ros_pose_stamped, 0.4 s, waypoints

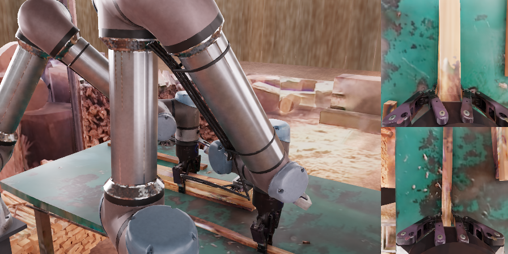R 359 -351 13, 0 0 -100, 100 -2 0, 27. L 517 -7 14, 0 0 -100, 100 5 0, 60. Camera -405 -634 570, 79 53 -30, 55 -83 0
right_pose: {position: {x: 0.3589, y: -0.3506, z: 0.0131}, orientation: {x: 0.714, y: 0.700, z: 0.000, w: 0.002}}
right_gripper: {position: 0.0269}
left_pose: {position: {x: 0.5173, y: -0.0066, z: 0.0135}, orientation: {x: 0.688, y: 0.726, z: 0.003, w: 0.000}}
left_gripper: {position: 0.0602}

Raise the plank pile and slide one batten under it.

right_pose: {position: {x: 0.3586, y: -0.3504, z: 0.0178}, orientation: {x: 0.714, y: 0.700, z: 0.000, w: 0.001}}
right_gripper: {position: 0.0000}
left_pose: {position: {x: 0.5172, y: -0.0066, z: 0.0242}, orientation: {x: 0.688, y: 0.726, z: 0.004, w: 0.000}}
left_gripper: {position: 0.0194}
